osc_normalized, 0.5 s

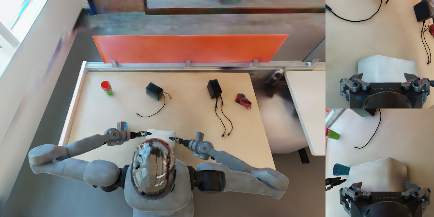R 293 -90 142, 40 57 -72, -8 -76 -65, 102. L 332 110 136, 29 -63 -72, -7 -76 64, 101. Camera -87 -39 1366, 46 3 -89, 1 -100 -2

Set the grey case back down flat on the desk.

[0.009, 0.064, -0.048, -0.008, -0.002, -0.001, -1.00, -0.075, -0.043, -0.044, -0.001, 0.000, -0.001, -1.00]
